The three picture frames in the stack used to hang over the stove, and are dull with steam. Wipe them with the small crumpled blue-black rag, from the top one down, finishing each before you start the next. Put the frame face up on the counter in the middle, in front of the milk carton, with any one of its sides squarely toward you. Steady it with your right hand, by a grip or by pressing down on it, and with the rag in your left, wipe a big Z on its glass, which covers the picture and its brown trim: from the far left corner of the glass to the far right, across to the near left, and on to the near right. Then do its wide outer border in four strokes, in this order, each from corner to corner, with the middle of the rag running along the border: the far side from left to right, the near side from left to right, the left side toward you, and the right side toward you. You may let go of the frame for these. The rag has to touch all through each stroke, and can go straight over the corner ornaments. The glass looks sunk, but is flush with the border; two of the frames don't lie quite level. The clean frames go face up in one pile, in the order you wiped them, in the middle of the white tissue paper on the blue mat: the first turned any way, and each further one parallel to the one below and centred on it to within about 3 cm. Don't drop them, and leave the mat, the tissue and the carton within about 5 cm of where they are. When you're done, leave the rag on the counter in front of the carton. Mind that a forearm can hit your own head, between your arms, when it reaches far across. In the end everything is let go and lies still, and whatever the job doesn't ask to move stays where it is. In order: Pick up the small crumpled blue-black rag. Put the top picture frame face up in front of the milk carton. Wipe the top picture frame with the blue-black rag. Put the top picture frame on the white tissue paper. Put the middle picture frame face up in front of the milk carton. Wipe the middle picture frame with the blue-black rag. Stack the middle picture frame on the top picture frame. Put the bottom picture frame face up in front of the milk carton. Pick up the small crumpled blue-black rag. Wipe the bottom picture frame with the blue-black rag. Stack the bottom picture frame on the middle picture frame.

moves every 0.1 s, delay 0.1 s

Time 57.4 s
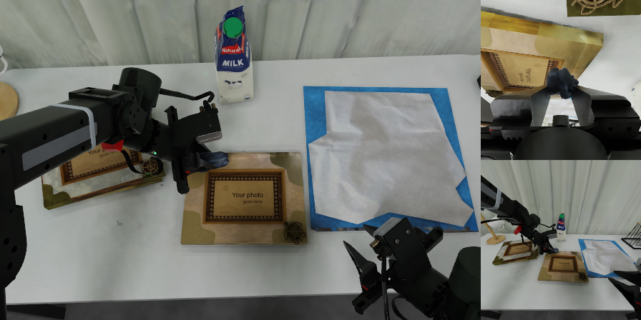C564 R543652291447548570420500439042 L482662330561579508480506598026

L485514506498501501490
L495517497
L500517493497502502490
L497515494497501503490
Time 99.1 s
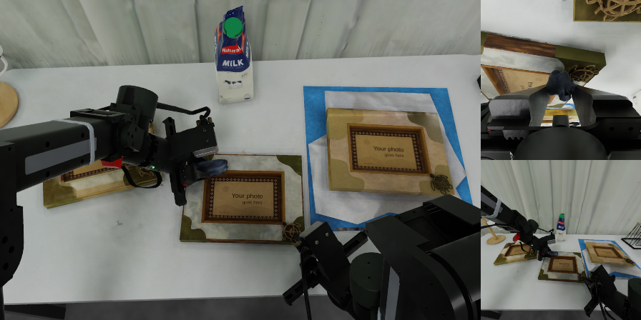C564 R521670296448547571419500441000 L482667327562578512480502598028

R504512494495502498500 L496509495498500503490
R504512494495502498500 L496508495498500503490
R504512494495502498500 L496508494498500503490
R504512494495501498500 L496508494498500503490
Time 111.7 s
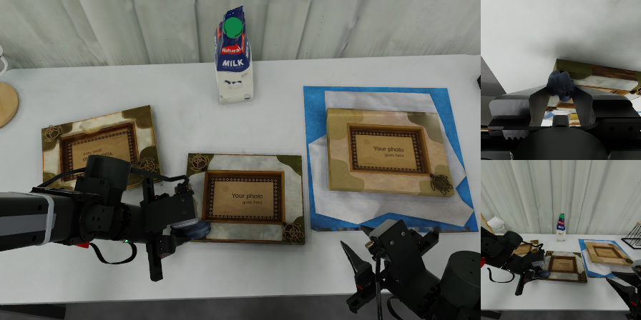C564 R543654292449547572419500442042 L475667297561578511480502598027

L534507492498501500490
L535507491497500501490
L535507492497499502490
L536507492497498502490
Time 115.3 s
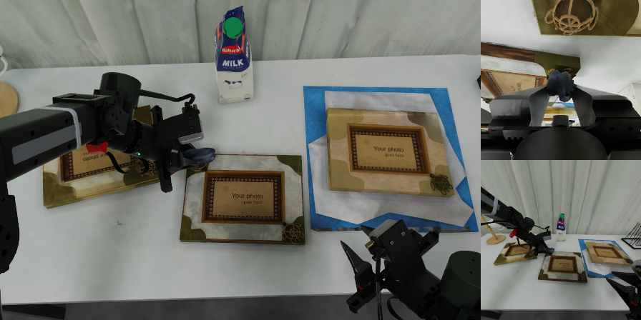C564 R543654292449547572419500442042 L476667332562578511480502598027

L497511481497500503490
L496509466496500502490
L497509459495500502490
L497509458495500503490
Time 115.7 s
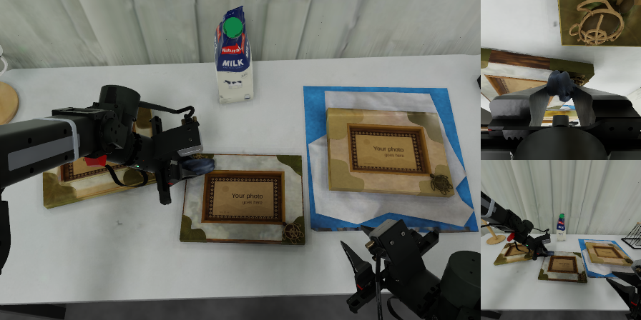C564 R543654292449547572419500442042 L476667326562577511480501598027

L496509457496500503490
L495509455496499503490
L496509470496499504490
L496509470496499504490
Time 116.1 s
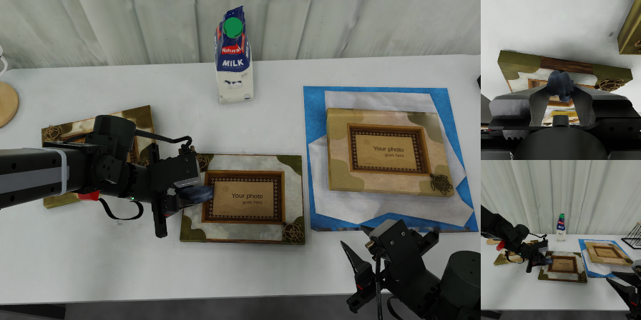C564 R543654292449547572419500442042 L476667312563577511481502598027

L494509462496499504490
L494509454495499504490
L495508469496499504490
L495508474496499504490
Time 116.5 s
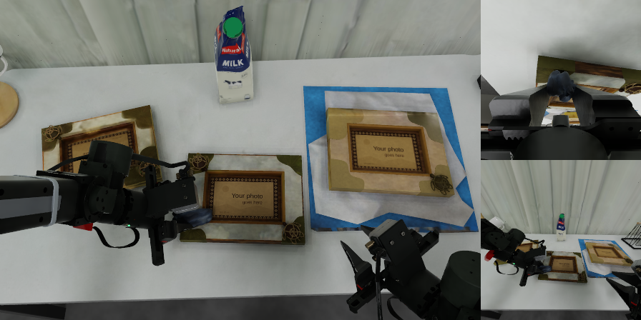C564 R543654292449547572419500442042 L476667301563577510481502598027

L494509471496499504490
L498497485499499502490
L501486502502500500490
L514485516
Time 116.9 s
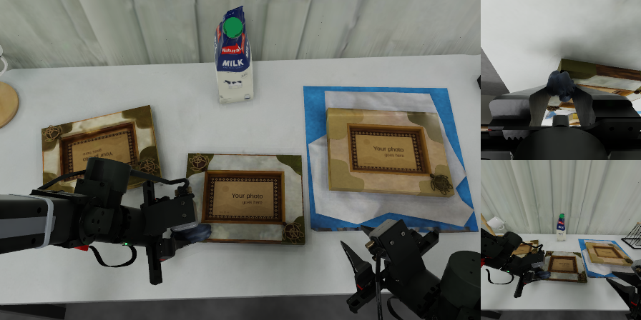C564 R543654292449547572419500442042 L475666295562578510481502598027

L526488521
L528495515
L526500514497498501490
L526503517497498502490
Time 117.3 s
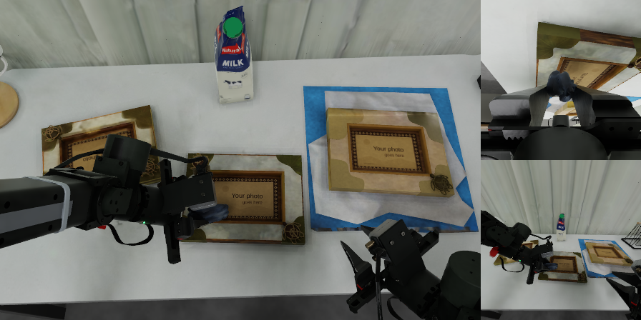C564 R543654292449547572419500442042 L485661304564576512482500598027

L525503515498498502490
L525503516
L527504518
L525504516
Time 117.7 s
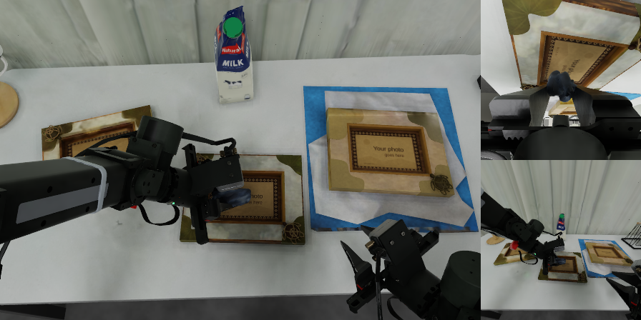C564 R543654292449547572419500442042 L495661311563577512482500598027

L525504515
L527504518
L525504516
L525505515
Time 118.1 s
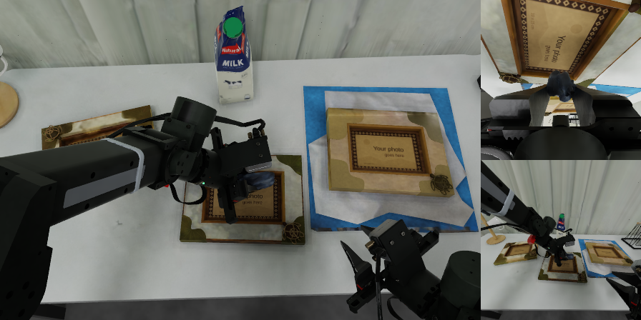C564 R543654292449547572419500442042 L507661319563576512482500598027

L527505518
L525505516
L525508515
L526511517
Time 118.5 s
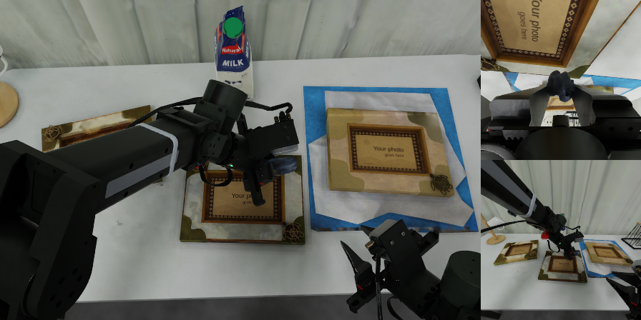C564 R543654292449547572419500442042 L517661326563576512482500598027

L525512515
L512516506498499502490
L501521500498498503490
L494521498497498504490
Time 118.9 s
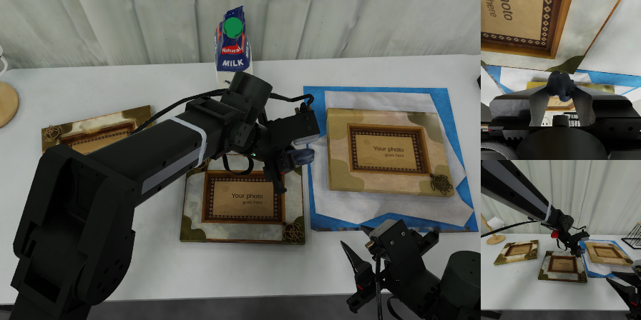C564 R543654292449547572419500442042 L523665330563577511482501598027

L494517499498498504490
L495511485498499503490
L495509470498499502490
L496509462496499503490
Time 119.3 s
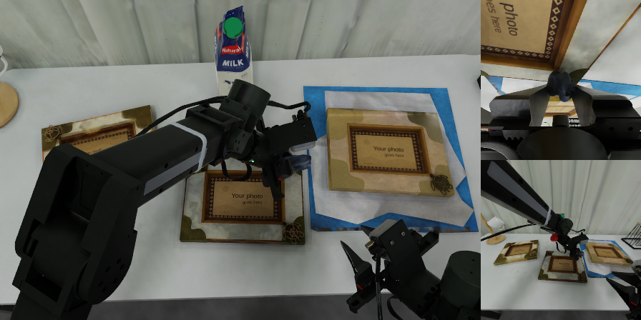C564 R543654292449547572419500442042 L522667327562578511481501598027

L498509460497499503490
L496509459498499503490
L495508458498499503490
L495508459498499503490
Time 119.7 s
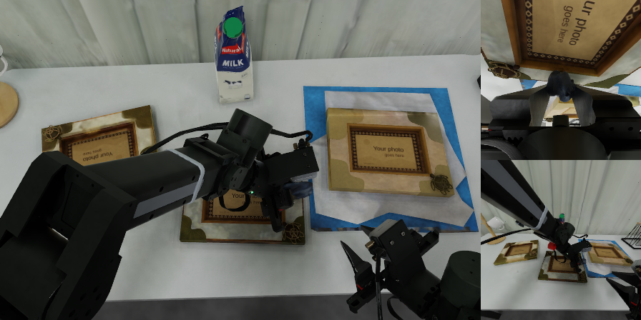C564 R543654292449547572419500442042 L522667313562578510482502598027

L495508458498499503490
L495508460498499503490
L496508473498499503490
L495508477498498503490
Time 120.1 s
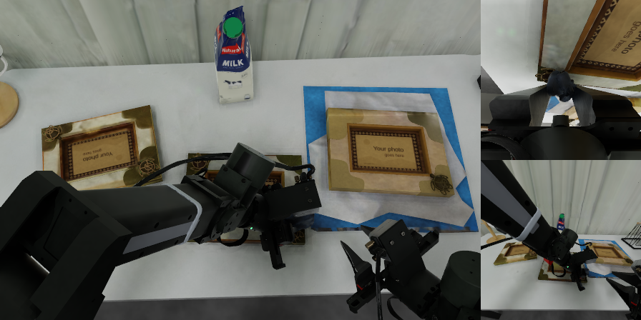C564 R543654292449547572419500442042 L522667299562578509482502598027

L494508477498498503490
L495508479498499503490
L497502491
L498498498499499502490
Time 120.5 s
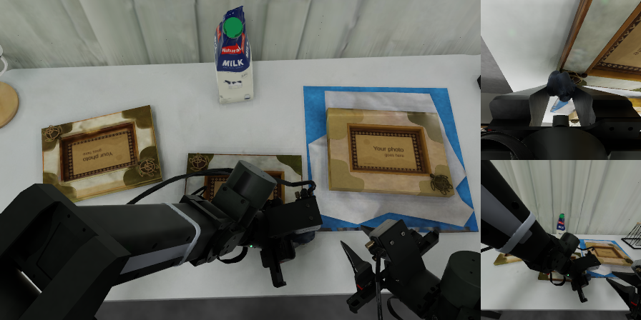C564 R543654292449547572419500442042 L521667294562578510482502598027

L499496501
L500494504502499500490
L501493506
L501493506
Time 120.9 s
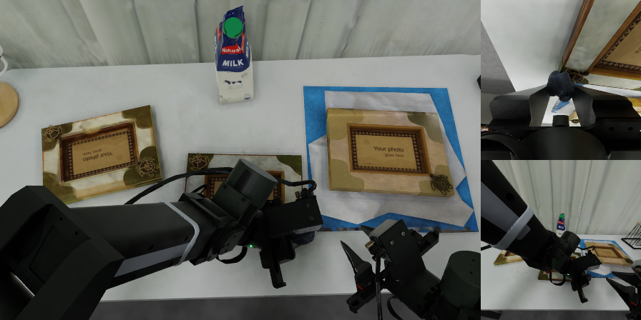C564 R543654292449547572419500442042 L521666293561578509482503598027

L501494506502498500490
L501494506
L500496505
L500498504
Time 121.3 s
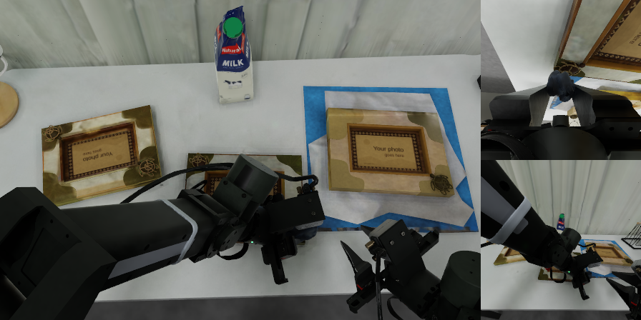C564 R543654292449547572419500442042 L522663295562578510482502598027

L499500502
L499501502
L499501502
L499501502
hold
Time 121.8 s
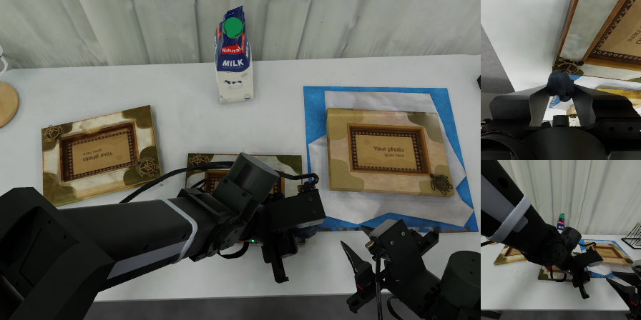C564 R543654292449547572419500442042 L522663295562578511481501598027

hold
hold
hold
L494497513
L487495526
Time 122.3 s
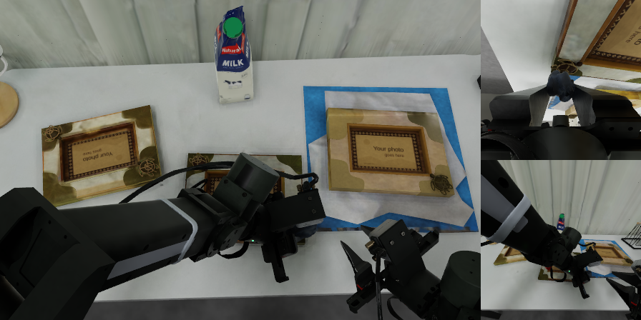C564 R543654292449547572419500442042 L522663296561578512480501598027

L482495534500499499490
L481499531
L483501528498499500490
L484501529498498500490
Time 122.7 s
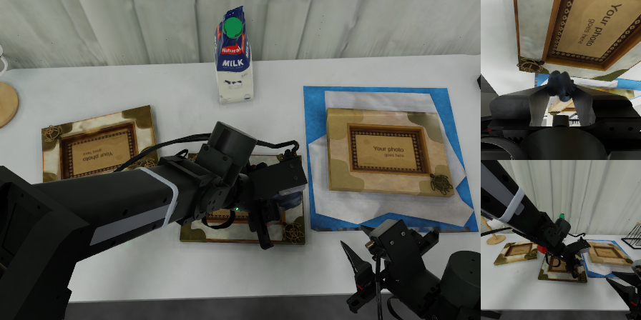C564 R543654292449547572419500442042 L515661309561578515477500597027

L483502530498497500490
L483503530498496500490
L483503529498496500490
L483503529499496500490
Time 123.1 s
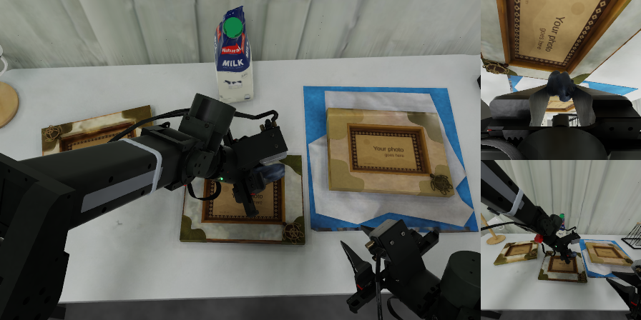C564 R543654292449547572419500442042 L509660322560578519470500596027

L483503530499495500490
L483504531498495499490
L483504530498495500490
L482504530498495500490
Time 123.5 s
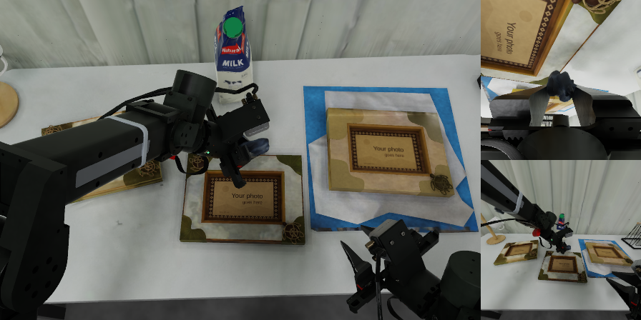C564 R543654292449547572419500442042 L501660337558578524462499593027

L483504529498495500490
L482505530498495500490
L485511525497496500490
L487517521497496500490
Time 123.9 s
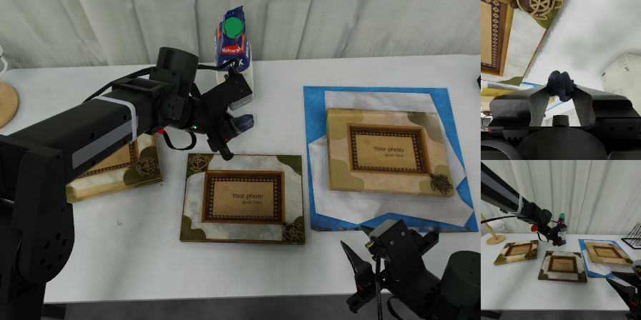C564 R543654292449547572419500442042 L495661348557577528456499590027

L493525509497498500490
L497528501
L500522499
L500515500
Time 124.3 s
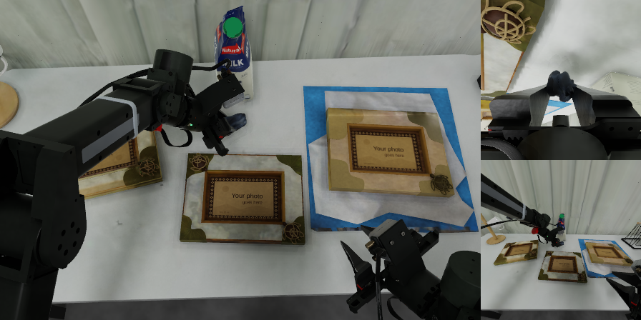C564 R543654292449547572419500442042 L493668351555578528454501589027

L500510500
L500508499
L499506499500500499528
L499505499500500499528
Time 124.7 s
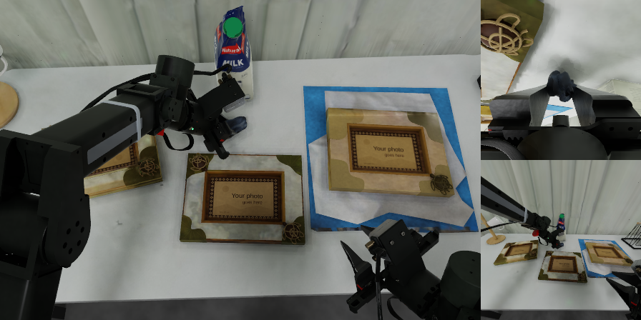C564 R543654292449547572419500442042 L493671352556578528454500589029

L499503499499500499523
L500502500499501499505
L500502499
L500503498
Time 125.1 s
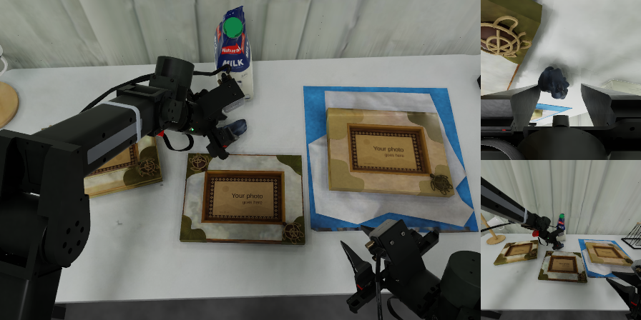C564 R543654292449547572419500442042 L493671352556578529454500589054

L500504497
R495503505497501500500 L496489496
R491505509494502500500 L493474496
R489507511491504501506 L489467491500497499500
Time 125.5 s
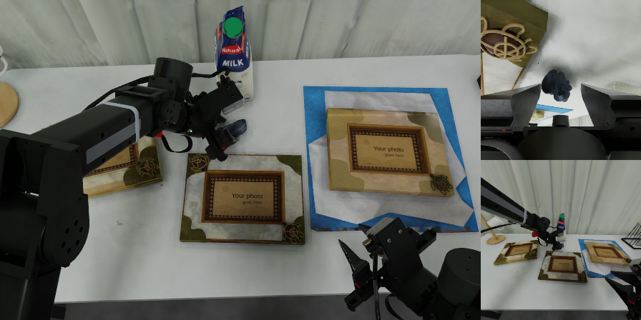C564 R541654293449548571419500442042 L492670350556578527454502589054

R490508510490505501506 L488467486500494498500
R490509510489505501507 L487483477498490497500
R491509510490505500500 L487493474498487497500
R491509510490505500505 L486498473498485497505
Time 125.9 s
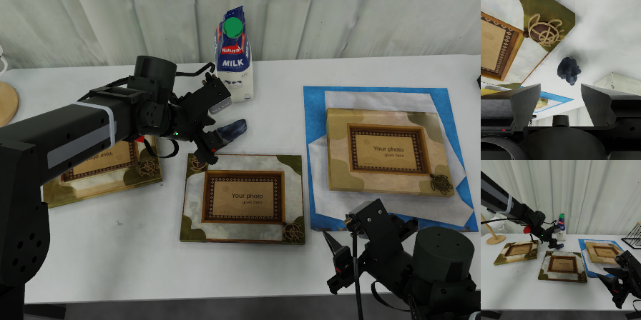C564 R536657298452557567416492446050 L487662340556578529446507584054

R490508510490505500500 L486498475498483496505
R490508510490505501505 L487497476499483496505
R490509509490505501500 L487497476499483496500
R490510509490505500505 L487497475499484496500
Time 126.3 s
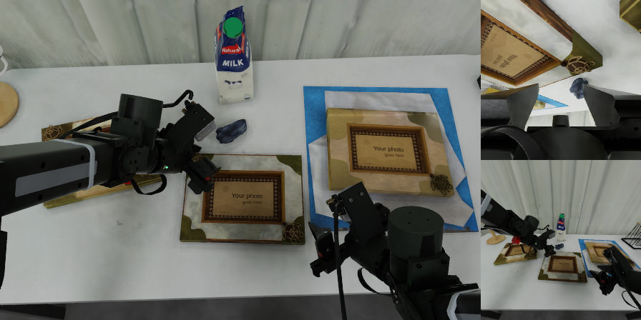C564 R531659302454563562414486451056 L482663327552577536431514571060

R490510509490505500500 L487497475499484496500
R495507506493504500500 L492496487500489498500
R496507505493503500500 L493496490500490498500
R495507506493503500500 L492497488500490498500
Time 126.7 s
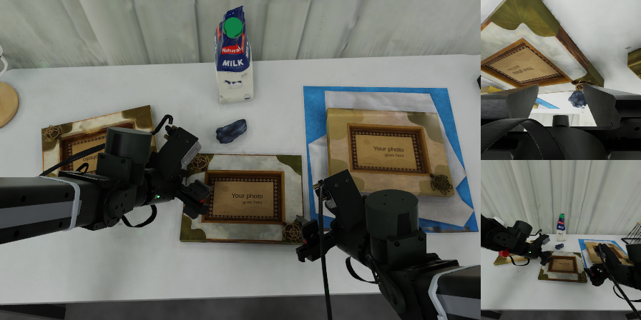C564 R529661304456568558412482455058 L479664319550577540423519560060

R494506506494503500500 L491498485500489498500
R497505503496503500500 L495496494501493499500
R498505502496502500507 L496495497502494499505
R497504503497502499507 L495496495501494500505
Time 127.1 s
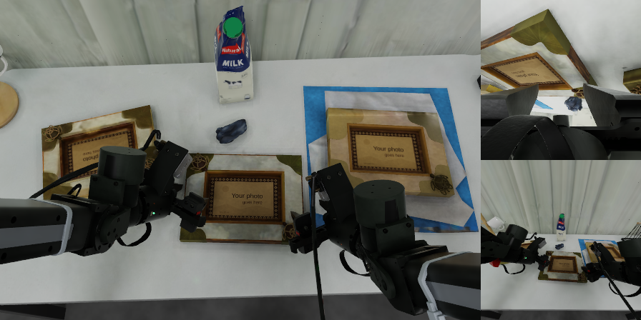C564 R526662306457571555412479458060 L477664313548576543418522552061

R497504504497502499500 L495497494501494500500
R498503503497502500500 L496497496501495500500
R499503503497502500500 L496497497501495500500
R498504503497502500500 L496496497502495500500
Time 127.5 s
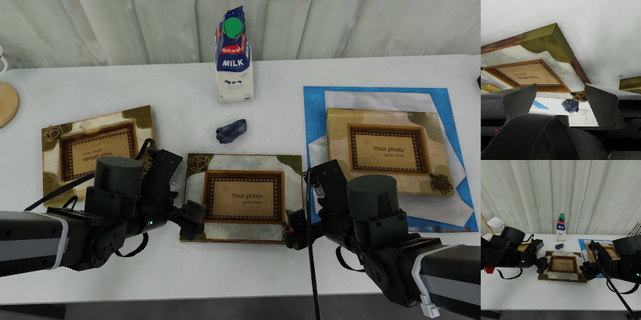C564 R525663307458573554411478460065 L475665309546577545415524547064

R498504503 L496496497502496500500
R499503502 L496496499502496500500
R500502502 L497496501502497500500
R500502502 L498496503
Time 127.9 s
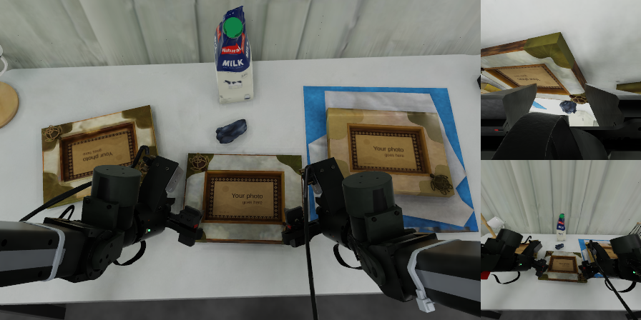C564 R524663308458574553411477461065 L474665307545577546414525544064

R500502501 L499496504
R500502501 L499496504
L499496504
L499496504
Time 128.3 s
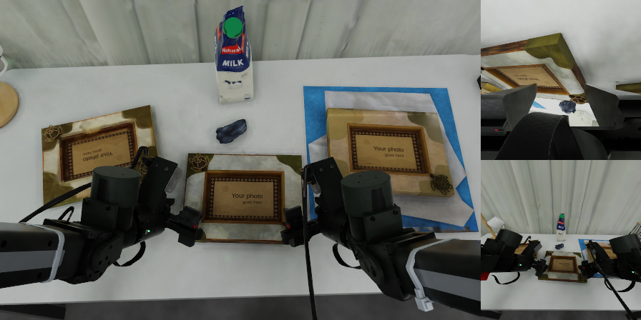C564 R524664308458574552411477462065 L474665307545576546413525543064

L499497503
L499499502
hold
hold
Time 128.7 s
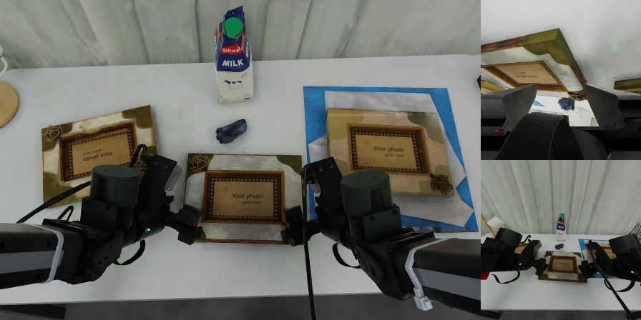C564 R524664308459574553410477462065 L474664308544576548413524543064

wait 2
R501509500499500500500 L500508500
R501517500 L500516500
R500519500 L500519499
R499515502 L501517500
R495508503 L504511501
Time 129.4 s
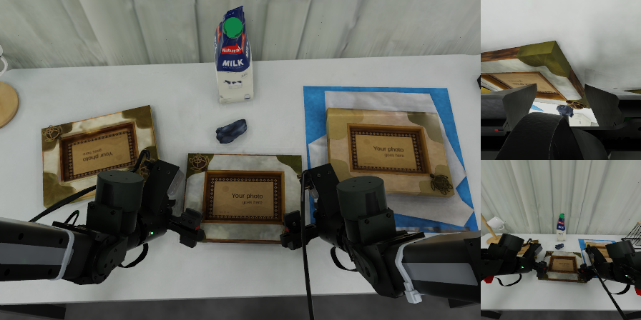C564 R525670307459576551410477463065 L474669308544576548413524543064

R493504502 L506506500
R492502501500500500500 L507504499
R494504499 L506505498499499501500
R496506497498500498500 L504506497498499502500
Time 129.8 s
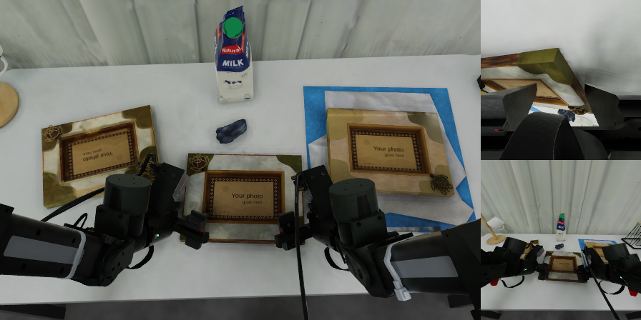C564 R522672308459575552410477462065 L476671308544576548413523543064

R499508495497500498500 L502507495497499502500
R495506493497499499500 L505505493497501500500
R491505492497497501500 L509504492497503498500
R485501491497494504500 L516500491497506496500
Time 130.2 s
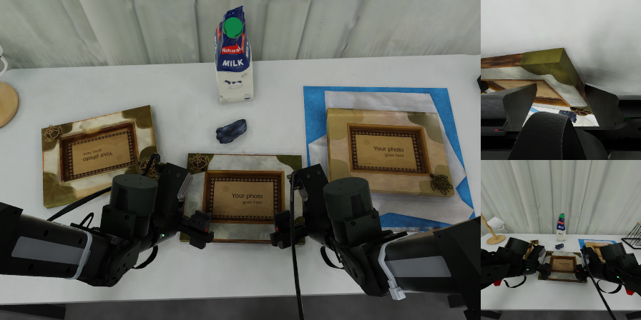C564 R520672309459575552410477462065 L478671308543576549412523542064

R481497491498492507500 L521496489497509493500
R473492490499489510500 L528492488498512490500
R466488490500486513500 L535487486499515486500
R465477492501486513500 L536476488500515486500
